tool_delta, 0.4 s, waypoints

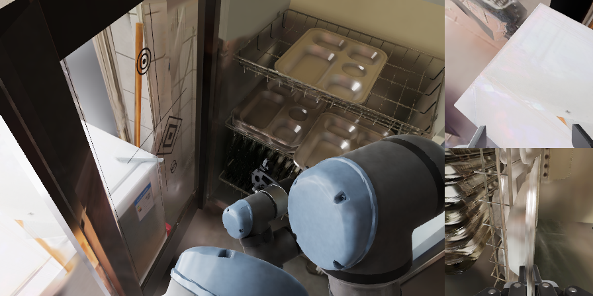R 324 688 518, 79 20 58, 12 -98 18, 9. L -466 407 279, -9 88 47, 99 1 16, 87. Camera 1019, 6 75 66, 100 -8 0

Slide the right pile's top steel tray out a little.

R487490507499518500533
